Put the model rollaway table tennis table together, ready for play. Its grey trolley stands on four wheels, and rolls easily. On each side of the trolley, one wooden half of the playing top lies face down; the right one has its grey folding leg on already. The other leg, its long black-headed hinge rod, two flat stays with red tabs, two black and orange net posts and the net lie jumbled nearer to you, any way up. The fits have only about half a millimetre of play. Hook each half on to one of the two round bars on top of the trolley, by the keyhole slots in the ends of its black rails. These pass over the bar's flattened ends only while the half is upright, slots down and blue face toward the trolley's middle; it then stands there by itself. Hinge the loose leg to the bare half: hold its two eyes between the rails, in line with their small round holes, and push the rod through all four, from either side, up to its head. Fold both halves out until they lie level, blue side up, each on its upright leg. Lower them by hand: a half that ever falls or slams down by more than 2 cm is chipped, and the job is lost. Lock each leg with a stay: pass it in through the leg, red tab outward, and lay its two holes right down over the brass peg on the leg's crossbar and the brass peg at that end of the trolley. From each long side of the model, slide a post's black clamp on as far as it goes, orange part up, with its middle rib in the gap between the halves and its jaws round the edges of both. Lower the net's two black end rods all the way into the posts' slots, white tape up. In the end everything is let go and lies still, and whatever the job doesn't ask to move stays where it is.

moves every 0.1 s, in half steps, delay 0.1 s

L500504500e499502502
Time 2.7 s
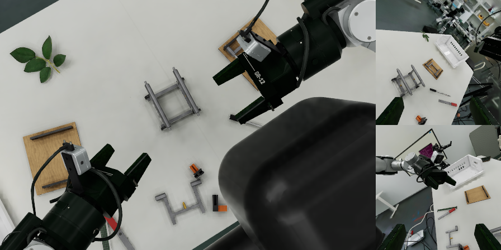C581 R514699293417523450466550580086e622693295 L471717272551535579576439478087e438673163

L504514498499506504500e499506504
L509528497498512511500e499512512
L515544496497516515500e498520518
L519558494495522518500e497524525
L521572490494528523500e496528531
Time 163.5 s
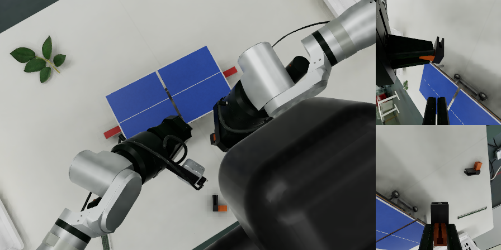C581 R514756285470591473507474404014e587674325 L497751289556569545455572446000e437690204

R495502497511486502490 L495504504495492494500
R496500495506488502490 L498502503495494494500
R497502498506486502490 L498504503495496494500
R497502498508486503490 L495504504495494494500
R494504498509486504490 L495504504495494494500
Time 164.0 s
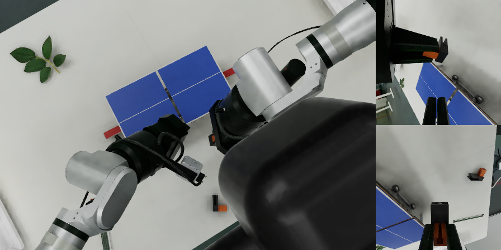C581 R513756285471593476519481404014e585674326 L496752289557568545462571440000e438691204

R495502497508484503490 L498504503495494494500
R496502495506486502490 L498506503496494495500
R497500498504492501490
hold
hold
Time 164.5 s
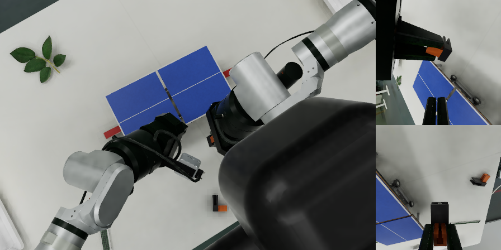C581 R512757284472594479529487405014e582674326 L495753290558568545467570437000e438691204

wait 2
R497504498509486501490 L496504502495494494500
R494506498517472504490 L491508503487488487500
R492506494518466502490 L487510505486486485500
R493506495518466502490 L487512505486488485500
R491506499519466504490 L488512504486488485500
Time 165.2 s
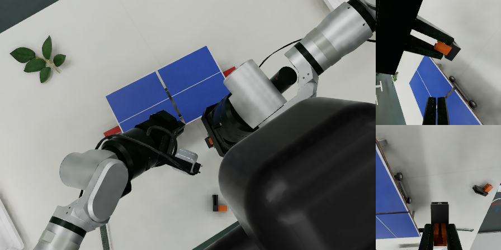C581 R511758284474595484547498412014e578674326 L493755291561566545479567429000e439692204

R491508499519466501490 L488512504486486485500
R491508496517466500490 L488510504486486485500
R491508499519466501490 L488512504486486485500
R494508498519464501490 L487512505485488487500
R492508497517464500490 L489512505485488487500
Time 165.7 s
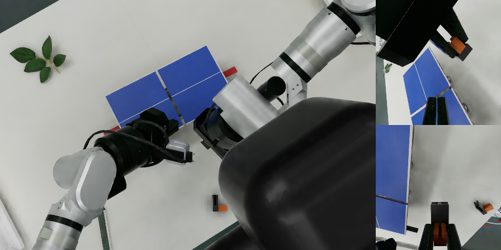C581 R510760283477597492572512432014e570673325 L490757292564563544497559419000e441694205

R491508499518466498490 L488508507486488485500
R490508500518466498490 L489510505486488485500
R491508499517464497490 L487510505485488487500
R491508499517466497490 L488510507483488486500
R491508499518466495490 L488510507485488487500
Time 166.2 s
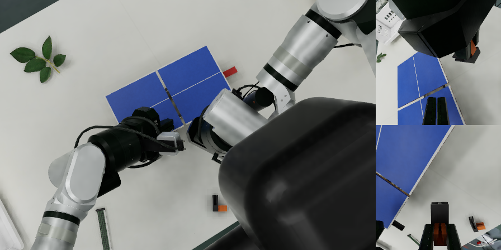C581 R508762282480598500590519461014e561672323 L487760293567561543514546412000e443696208

R491508499516464494490 L488510507486488485500
R490508500516464494490e476508486 L488508507484488484500
R490510500516466494490e480514486 L488510507483488486500
R491510496513468495490 L488510507485488487500
R491510499515466493490 L488510507485490487500
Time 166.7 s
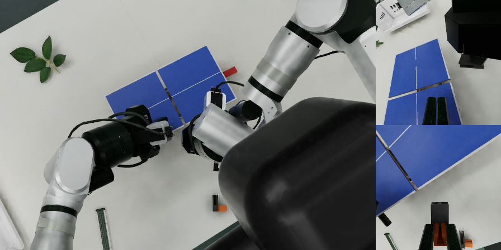C581 R506764282483598509598517495014e554673320 L485763294570558542529530409000e445697211

R492510502516466491490 L488508507483490486500
R490510500516466491490e478512483 L488508507483488486500
R490510500516464491490e484516481 L488508507485488487500
R491512499511468491490 L489508505485490487500
R494506498506482495490 L494504505490494493500
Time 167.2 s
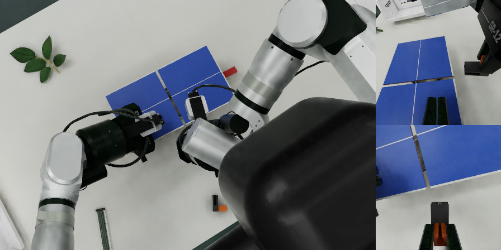C581 R504767282486598517596508528014e547674316 L482765295573555541541512410000e447698216

R493506503508484496490 L495504504492496494500
R493508503509480494490 L495506504491496492500
R493508503509482494490 L495506504491494492500
R495506504505490496490 L495506504495496497500
R495506507502494497490 L499506502
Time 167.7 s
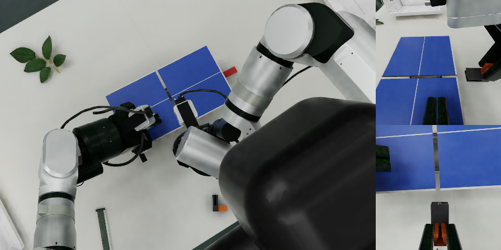C581 R502768283488597522590501544014e543673313 L480767296574553540546502411000e449698220

R497506508 L499504502498500499500
R495504507501496498490 L499504502
R498504503
R498502503 L502502501
L502504501
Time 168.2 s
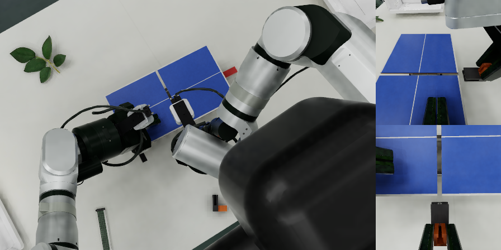C581 R501769284488597523588499547014e542673312 L480768296574553540547500412000e450698221

R498500503 L502506501
R497500505 L500506500
R498500503
L500502500
L500504500
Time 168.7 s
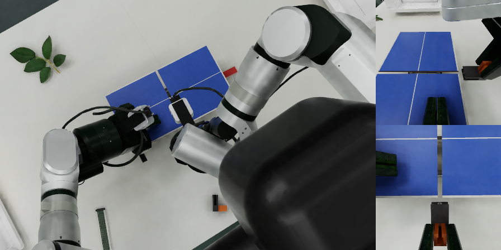C581 R501770285489597523588499547014e542673312 L480770296575553540547500412000e451699222

L500506500
L498506499
L497508498
L495510497
L497510498
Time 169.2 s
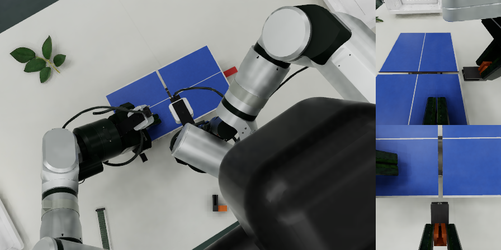C581 R501770285489597523588499547014e542673312 L480770297575552540547500412000e452699224

L495508497
L495508497
L495508497
L495510497
L495510497
L493508495
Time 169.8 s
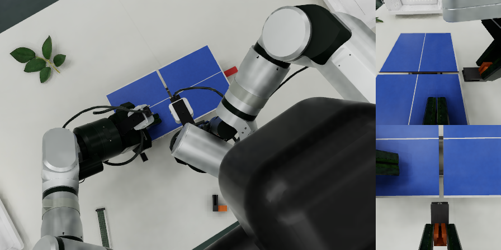C581 R501770285489597522588499547014e542673312 L480770297576552540547500412000e452699224

L495508494
L495508494
L495510494
L495510494
L495508494
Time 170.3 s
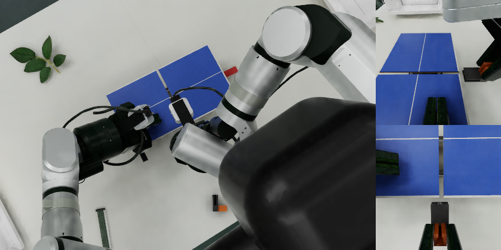C581 R501770285489597522588499547014e542673312 L480770297575552540547501412000e452699224

L495508494
R501500503 L495510494
R499500504 L495510494
R500500507 L495508494
R500500507502500501490 L495508494
R501500506 L495508494
L495510494
L495510494
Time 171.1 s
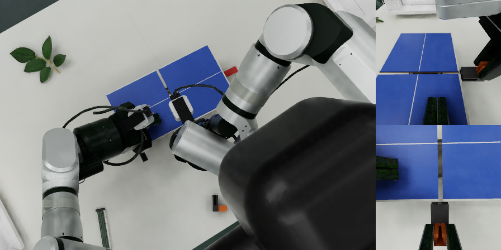C581 R500769286488597523589500546014e542673313 L480770297575552540547501412000e452699224

L495508494
L495508494
L495508494
L495510494
L495510494
L495508494
L495508494
L495510494
L495510494
L495508494
L495508494
L495510494
R498500503 L495510494
R495500507 L495508494
R497500505 L495508494
R497500505 L495510494
R497498505 L495510494
R497498505 L495508494
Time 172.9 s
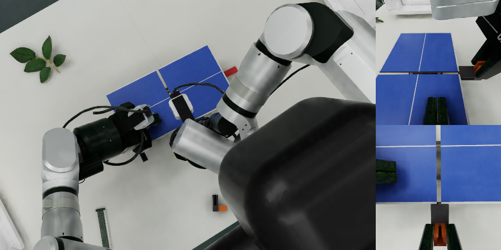C581 R500770287488597523588500547014e542673313 L480770297575552540547501412000e452699224

R495498504 L495508494
R494498505 L495508494
R494498505 L495510494
R495500507 L495510494
R494500508 L495508494
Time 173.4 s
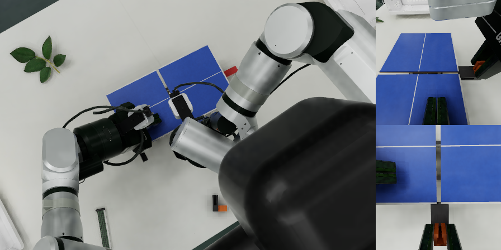C581 R500770287489597523588499547014e543673313 L480770297575552540547501412000e452699224

R494500508 L495508494
R494498508 L496510495
R494498508 L496510495
R494498508 L496508495
R494498508 L495508494
R494498508 L496508492
